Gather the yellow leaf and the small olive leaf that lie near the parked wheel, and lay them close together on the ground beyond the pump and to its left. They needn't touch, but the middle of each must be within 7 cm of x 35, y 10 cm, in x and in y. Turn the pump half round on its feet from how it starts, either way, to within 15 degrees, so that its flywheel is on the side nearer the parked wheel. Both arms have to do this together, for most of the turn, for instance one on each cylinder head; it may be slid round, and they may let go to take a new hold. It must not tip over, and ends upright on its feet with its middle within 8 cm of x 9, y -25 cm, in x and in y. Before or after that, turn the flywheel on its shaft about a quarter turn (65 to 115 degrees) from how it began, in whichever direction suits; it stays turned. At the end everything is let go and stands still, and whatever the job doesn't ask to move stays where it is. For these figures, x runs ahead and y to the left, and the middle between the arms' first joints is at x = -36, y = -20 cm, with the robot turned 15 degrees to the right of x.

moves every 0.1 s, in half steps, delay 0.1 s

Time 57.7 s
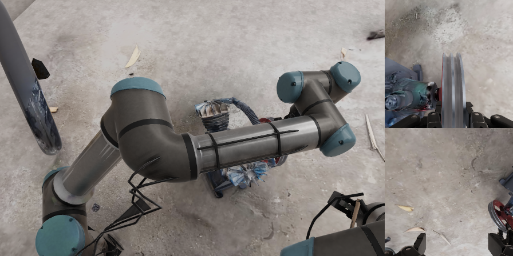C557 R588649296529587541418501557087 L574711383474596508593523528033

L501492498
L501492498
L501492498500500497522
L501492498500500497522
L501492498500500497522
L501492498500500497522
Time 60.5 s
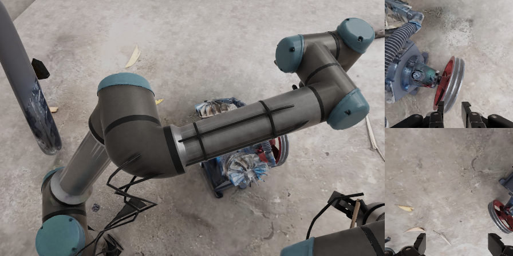C557 R588649296529587541418501557087 L577681382489599507578504562026

L499430502505462482489
L499450502504474488493
L497466500503484492500
L497480500501490496500
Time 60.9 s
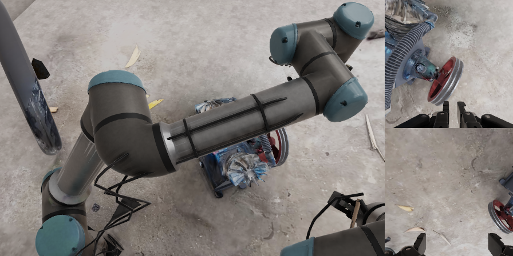C557 R588649296529587541418501557087 L577673382495600508567497574015

L497488500
L499492502
L499494502
L499494502
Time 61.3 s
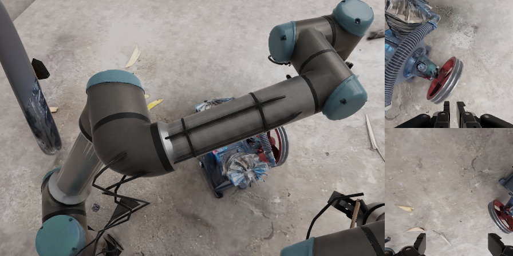C557 R588649296529587541418501557087 L577671382496600508564496576013

L499496502
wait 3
L496500502502496501500
L489508509502488501500
L478520521502474504500
L465534536503458507500
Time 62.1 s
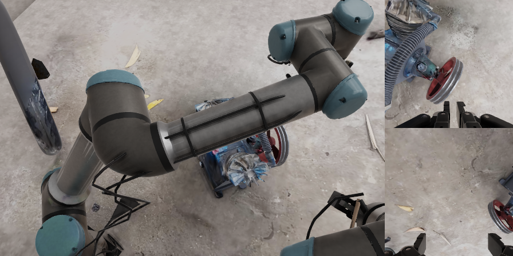C557 R588649296529587541418501557087 L577671382496600508563496578013

L450544550504440508500
L436556563508426510500
L423566571510414514500
L416574575511406515500
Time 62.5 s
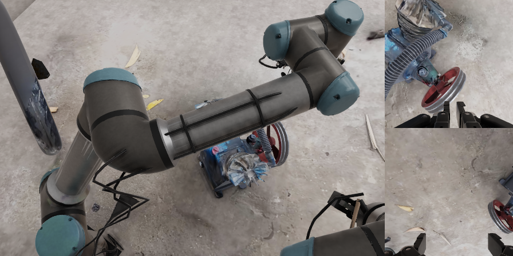C557 R588649296529587541418501557087 L572675388491599509544496590013

L407576577513402516500
L406578575516402516500
L405574570516404516500
L409570563517410514500
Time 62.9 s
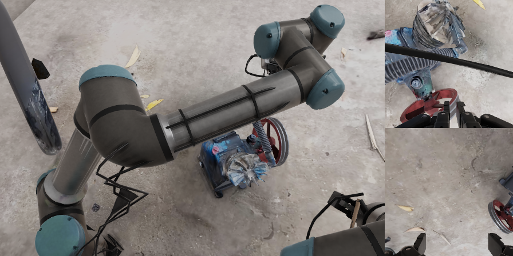C557 R588649296529587541418501557087 L561684397482598508505493600013

L418562555515420513500
L432550545514434512500
L448538532510452510500
L466526520507470507500
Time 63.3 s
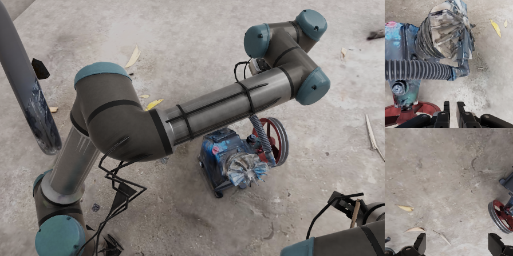C557 R588649296529587541418501557087 L551691404474596507472486595013

L479516512505482503500
L488510506502492501500
L493508503
L497504500
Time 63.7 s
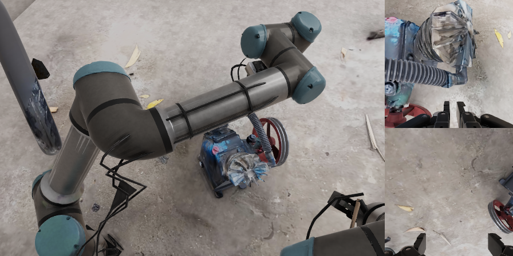C557 R588649296529587541418501557087 L548693406471596506463483591013

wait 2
R499502502
R494506508500502503500
R489514519501504506500
R481524531503508510500
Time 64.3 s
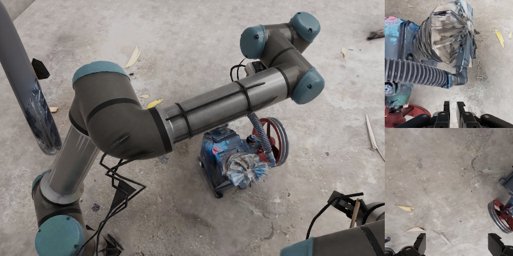C557 R588649296529587541418501557087 L548694406471596506463483591013

R472536544504510512500
R461546556504514515500
R451554566505516518500
R439562577505518521500
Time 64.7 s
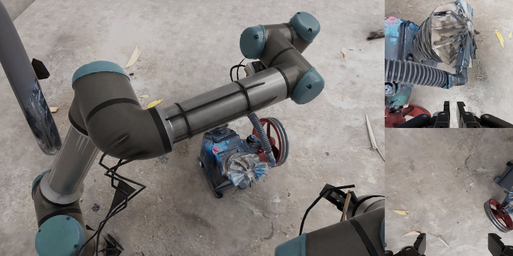C557 R585653301527587541421496561087 L548694406472596506463483591013

R427570583506520523500
R414576588506522526500
R400582591506524526500
R387586592503526527500
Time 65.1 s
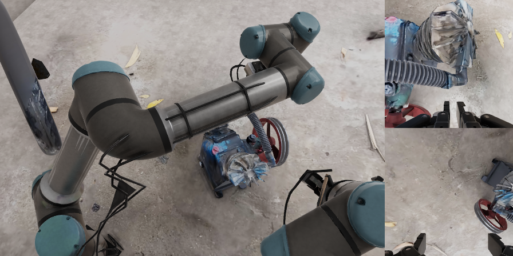C557 R576661311522589541427487567087 L548694406472596506463483591013

R376590589503528527500
R367590585503530527500
R357590578503530524500
R353590570503530524500
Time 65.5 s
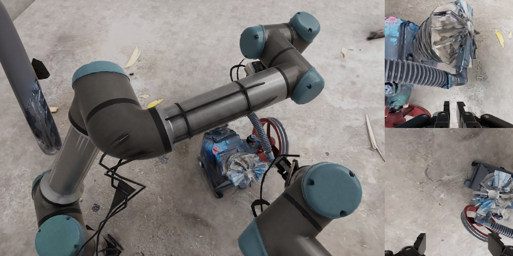C557 R562671322516590540437478574087 L548694406472596506463483591013

R350588561501528523500
R350584551502528521500
R352580540502526521500
R359574530502524518500
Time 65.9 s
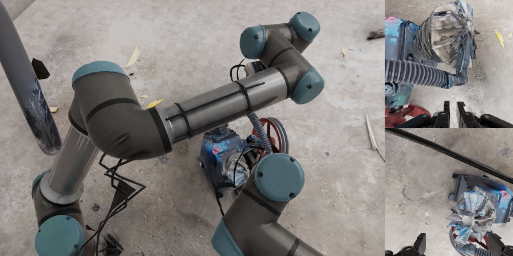C557 R544682330512591540449472581087 L548694406472596506463483591013

R370568521501522516500
R383560513502520514500
R401550509502518511500
R419540504501514508500
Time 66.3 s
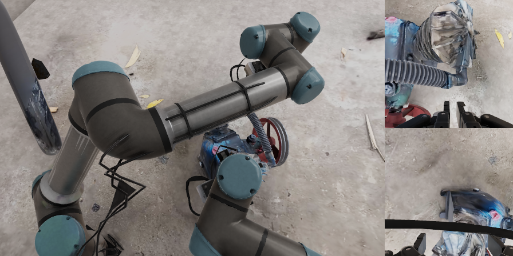C557 R529690333509591539459468585087 L548693406472596506463483591013

R443528501501510506500
R463518501499506504500
R478512499
R488506499
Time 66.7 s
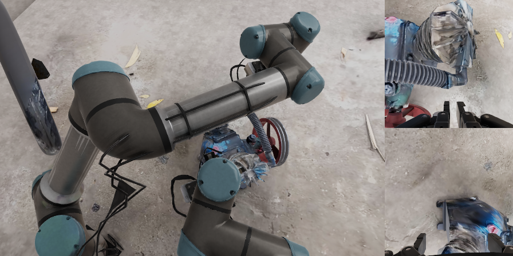C557 R521694333509592539464466587087 L548693406472596506463483591013

R496504499
hold
hold
hold
R505506503500502500460 L493504495
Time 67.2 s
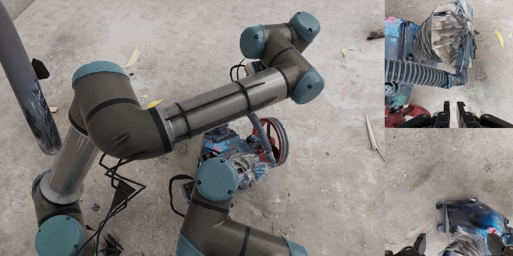C557 R520694333508592539465466587087 L548693406472596506463483591013

R510510507500502500460 L487506491
R516512511500504500460 L482510485500502500500
R521514515 L478510482500504500500
R523516516500504500460 L475512480
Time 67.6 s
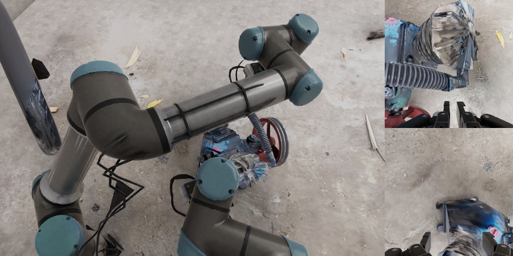C557 R521695334508592539465466587068 L547695405471596506463483591013

R525514517500504500460 L473512479500506500500
R521512512500502500465 L476510486500502500500
R517508507500498500465 L480508491500498500500
R515506503500494500474 L482504497500494500500
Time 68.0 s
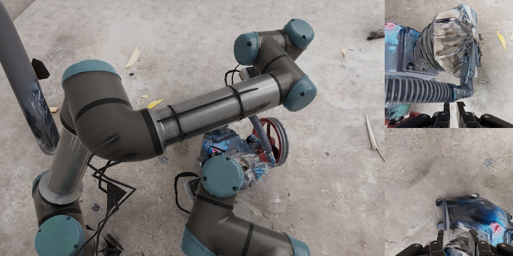C557 R523697336509592539467466588032 L544696403471596506465483592013

R516504499500490500488 L482502502500490500500
R517502497500486500500 L478500504501486498500
R518500495500484500500 L474500506502484501500
R521500495500482500500 L465498508502480501500
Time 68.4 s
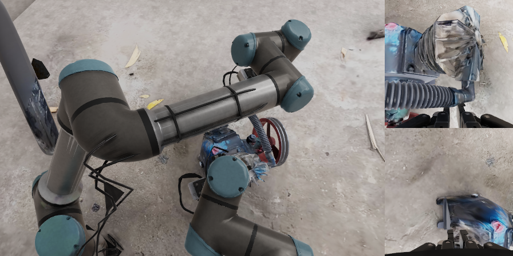C557 R525697336508592539463466587012 L543697402472596506462483591013

R522500496500480500500 L460498508500478503500
R527502497501476498500 L458496507499476502500
R529502496501474498500 L455496508499474502500
R531502497501472498500 L451496507500472500500
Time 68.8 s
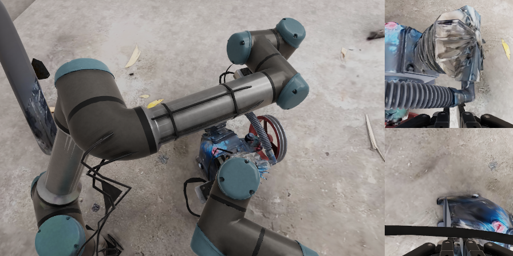C557 R527698335505592539457466584013 L540697403471596504455483588013

R535500495501470498500 L445494505500466500500
R539500496500464500500 L441492505500464500500
R541498497500464500500 L442492503500466500500
R540496499501466498500 L436492501500460500500
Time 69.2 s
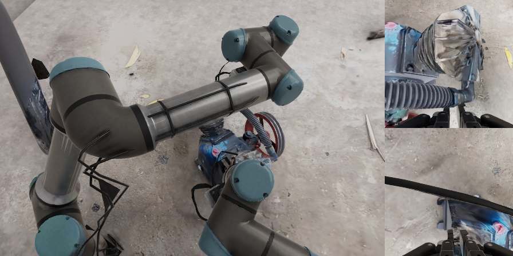C557 R531698335499592540447466578013 L535697404471596501446483582013

R539494500503468500500 L434492500499460502500
R538494502503468500500 L438492498500462500500
R539494503503468500500 L432494496500458500500
R538496505500468500500 L431494493500460500500
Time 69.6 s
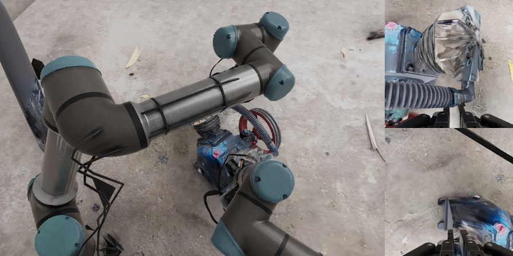C557 R535698334494592539436466569013 L529697404471596497435483574013

R537498506500468500500 L437494492500464500500
R538498509500468500500 L441496490499466502500
R538498509501468498500 L442494489500464500500
R542498513501464498500 L433494485500458500500
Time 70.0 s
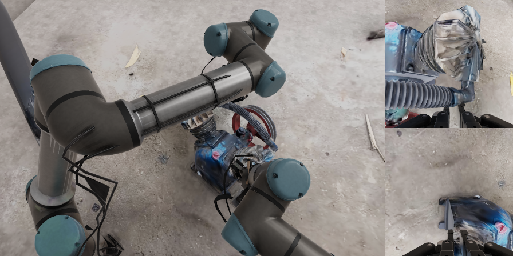C557 R538698334490592538430466562013 L524697404472596493427483566013

R548500514501456498500 L431490483499458502500
R543498515503466500500 L432492482499458502500
R537498514503470500500 L439492482499464502500
R542498517503466500500 L451494483500470500500
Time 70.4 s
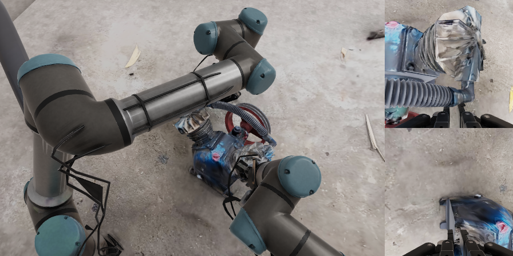C557 R540698335486592537424466556013 L519697403473596490419483556013

R536498515500470500500 L462496485500476500500
R535496517501474498500 L458494483500474500500
R536498518501470498500 L459494481499476502500
R535496517503474500500 L467494484500478500500
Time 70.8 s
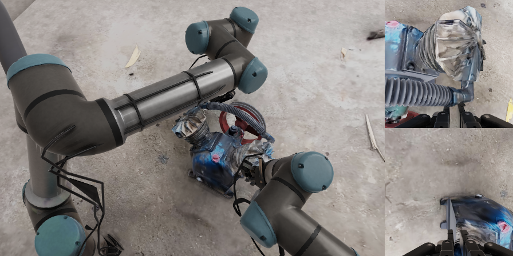C557 R544699336482592535418466546013 L514697401474596487413483547013

R530496516503476500500 L465494483500478500500
R532496517503474500500 L465496483500480500500
R527494517503478500500 L473496486500484500500
R527494517503478500500 L476496488500486500500
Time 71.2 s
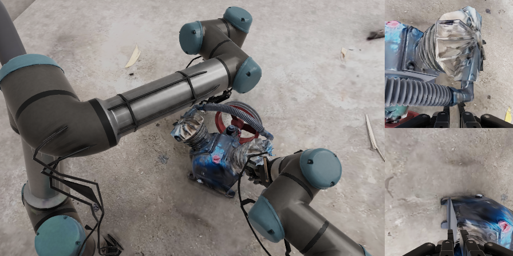C557 R546699337479592534415466540013 L511697400475596485410483539013

R524494514503482500500 L479496488500488500500
R519494511501486498500 L481498489500488500500
R515494510501490498500 L482498490500490500500
R511496508501492498500 L484498491499492502500
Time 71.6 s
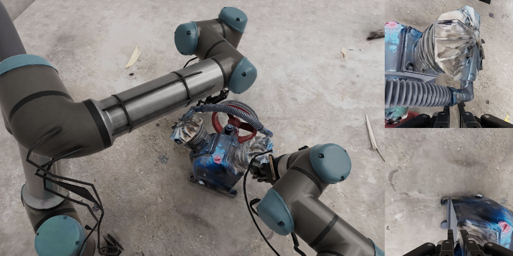C557 R549699338476592532412466533013 L509697399476596484408483534013

R511496508501492498500 L487498491499492502500
R510496507500494500500 L487498491499492502500
R510496507500494500500 L489498492499492502500
R510496507 L487498491500494500500
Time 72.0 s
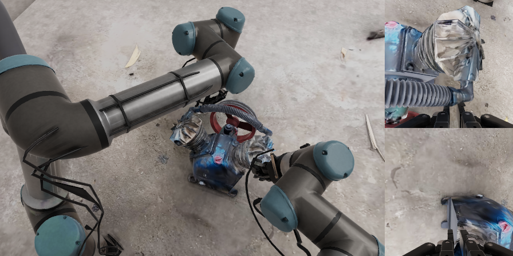C557 R550698339475592531411466530013 L508697398476596483407482531013

R508496506500494500500 L489500492500494500500
R508496506501494498500 L487500491500494500500
R508496506501494498500 L489500492500494500500
R508496506503494500500 L487500491498494499500
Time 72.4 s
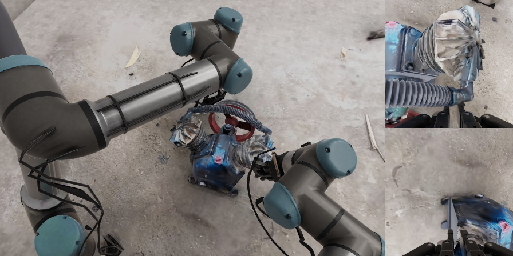C557 R550698339475592531410466528013 L507697398477596482406482529013

R508496506503494500500 L487498491497494500500
R508496506502494501500 L489498492497494500500
R508496506 L489496492499494502500
R508496506 L490496493
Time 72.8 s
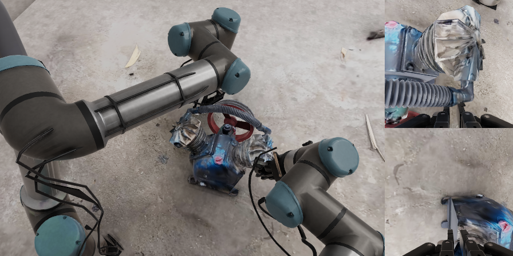C557 R551698340474592531410466526013 L506697397478596482405483527013

R507496505 L492496494
R505496503 L493496495
R503496502 L493496495
R500500500 L500500500
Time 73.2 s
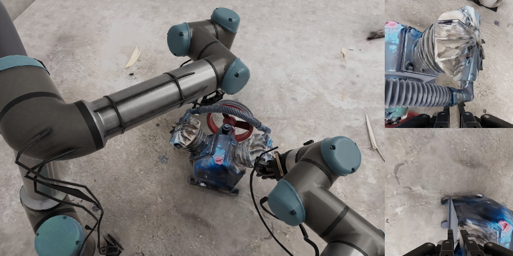C557 R551698340473591530410465525013 L505697397477596481405482525013

hold
L502500501
L503502502
L502504504
L502504504
L502502504
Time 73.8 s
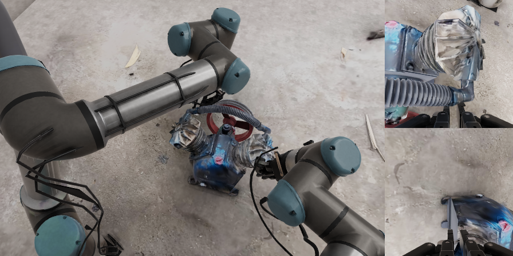C557 R551698340473591530409465525013 L506697397477595481405482525013

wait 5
R493498500500502500500 L500498500500502500500
R484498501 L498496499500504500500
R477496501500506500500 L500492497500506500500
R470496501498506499500 L498490496500508500500
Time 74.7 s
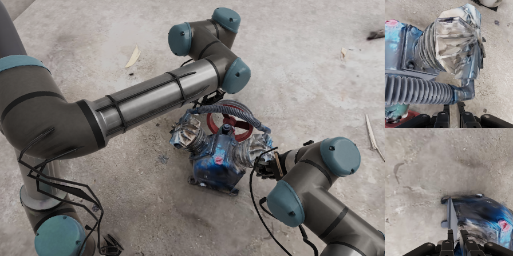C557 R551698340473591531410465525013 L506697397477595481405482525013

R467496501498508499500 L499490494501508498500
R466496500498508499500 L499490494501508498500
R476498503498504499500 L496490495
R486498502500498500500 L495496494500500500500
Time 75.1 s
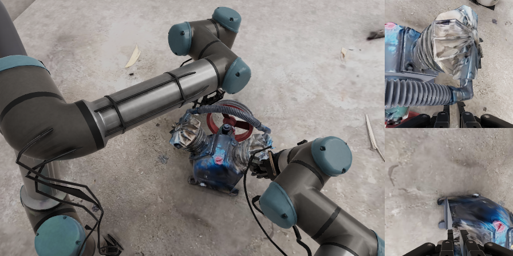C557 R548697340474592531410466527013 L506696397477596482406483528013

R498500506500494500500 L489498492500494500500
R504502508500490500500 L485500490500490500500
R509504511500486500500 L480500486500486500500
R512502514500484500500 L478498482499484502500
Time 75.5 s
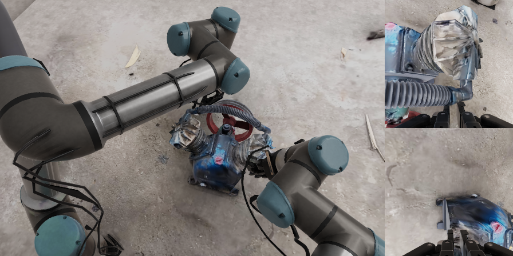C557 R546697341474592531410466526013 L505696397478596482405483527013

R516502516500482500500 L475498480499482502500
R517502517500480500500 L473500476497480500500
R521502519500476500500 L470498474497476500500
R523502523500474500500 L469496471498474499500
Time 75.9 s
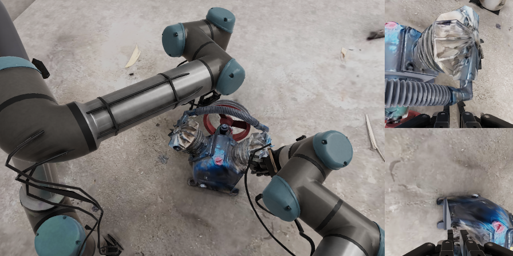C557 R548698342472592529408466521013 L503696395478596481404483521013

R525500527500472500500 L465498466498468499500
R528500530500468500500 L462496464497466500500
R532500537500460500500 L465498463499466502500
R531500539500460500500 L463496459499464502500
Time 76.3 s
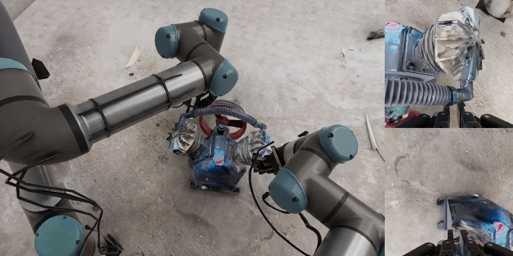C557 R550698344469592525407466511013 L500696393481596479402483512013

R528498537502462501500 L457496450499456502500
R524500536502464501500 L457496450497458500500
R528502544500458500500 L464496453498462499500
R524504546500460500500 L464496450498458499500
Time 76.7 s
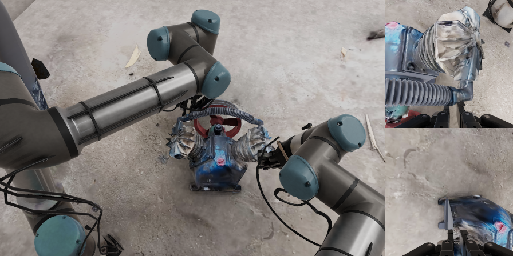C557 R553698347466592522406465499013 L497696390483596477402483501013

R523504548500460500500 L459496440498452499500
R525506554500454500500 L459498440497454500500
R523504555502456501500 L463498438500452500500
R520504551502458501500 L458498427498446499500
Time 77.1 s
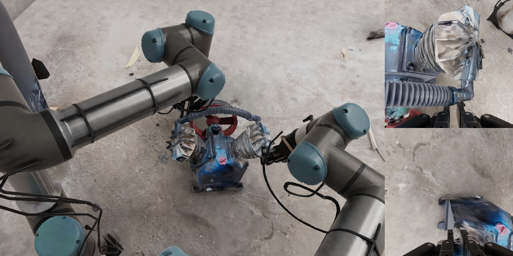C557 R555698350464592517407465489013 L495696387486596475402483491013

R522504559502452501500 L462498429497450500500
R517504556500456500500 L473498442497460500500
R510502541500468500500 L481498457497470500500
R508502537500470500500 L485498462498474499500
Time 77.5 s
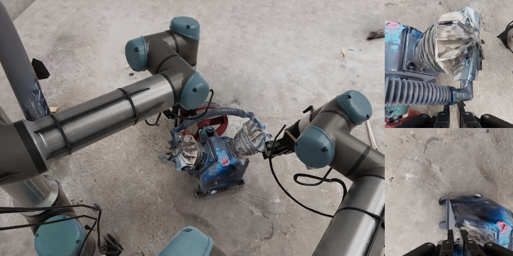C557 R557699355461591512410465474013 L491696380491596473406483470013

R509502543500466500500 L488500465498478499500
R507502542501470498500 L488498462498476499500
R505500535500474500500 L489496463497476500500
R504500529500478500500 L490496466499478502500
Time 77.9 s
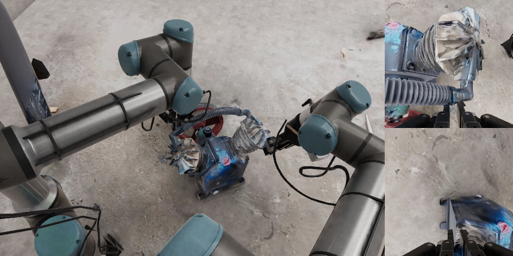C557 R558699359460591508413465465013 L489696377494596472409483462013

R502500528502480501500 L491496464499478502500
R502500526502482501500 L492494460499474502500
R499500522502484501500 L490496461498478499500
R501500520500486500500 L494498467498482499500
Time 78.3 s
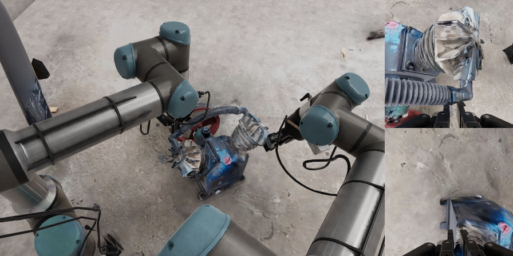C557 R559699363460591504417465456013 L488696374496596472412483455013

R499500519500488500500 L496498468498484499500
R500500517500488500500 L496500471498486499500
R500500514500490500500 L498500474498488499500
R500500514500490500500 L499502477498490499500
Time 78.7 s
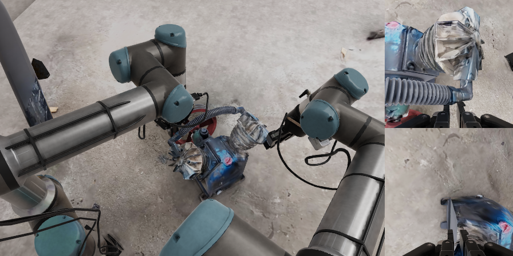C557 R559699365460591502419465452013 L488696371498596472415483449013

R499500512500492500500 L499500480498492499500
R499498512500492500500 L498502482497494500500
R498498510500492500500 L500502483497494500500
R498500510500492500500 L500502483497494500500
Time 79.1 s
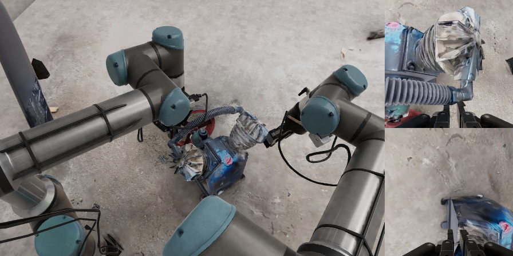C557 R560699366460591500421465449013 L487696370499596471417483446013

R498502510500494500500 L500502483497494500500
R498502510500494500500 L500500483498494499500
R498502510500494500500 L500498483498494499500
R498502510500494500500 L499498484498494499500
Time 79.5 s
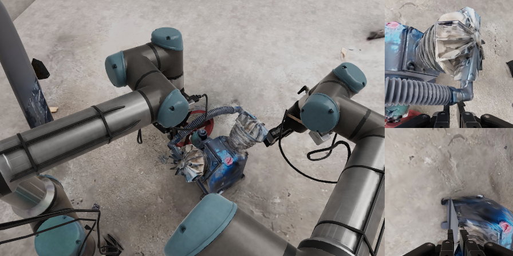C557 R560699367460592499423465447013 L487696369500596471419483444013

R498500510500492500500 L499496484498494499500
R498500510500492500500 L500498486500494500500
R498502510500492500500 L500500486500494500500
R496502509 L500500486
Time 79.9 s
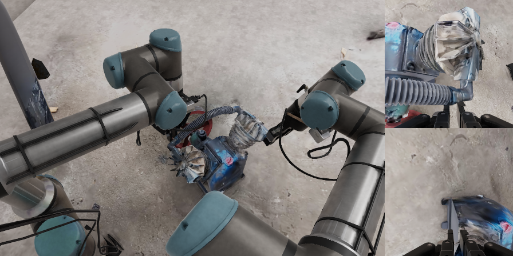C557 R560699367460592498424465445013 L487696368501596471420483442013

R497502508 L501500488
R497502505 L501502488
R497500505 L501502491
R497500505 L501504491
